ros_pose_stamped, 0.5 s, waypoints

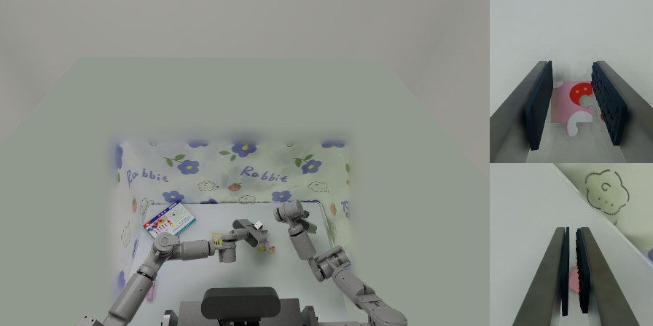R 521 -353 110, 27 -60 -75, -71 -65 26, 4. L 544 -132 24, 47 -55 -69, -76 -65 0, 27. Camera -101 11 1239, 68 -4 -74, -3 -100 2
right_pose: {position: {x: 0.5207, y: -0.3534, z: 0.1096}, orientation: {x: 0.874, y: -0.337, z: 0.249, w: 0.247}}
right_gripper: {position: 0.0044}
left_pose: {position: {x: 0.5445, y: -0.1323, z: 0.0239}, orientation: {x: 0.835, y: -0.386, z: 0.356, w: 0.164}}
left_gripper: {position: 0.0272}

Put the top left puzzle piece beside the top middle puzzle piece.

right_gripper: {position: 0.0037}
left_pose: {position: {x: 0.5450, y: -0.1323, z: 0.0181}, orientation: {x: 0.833, y: -0.389, z: 0.358, w: 0.162}}
left_gripper: {position: 0.0373}
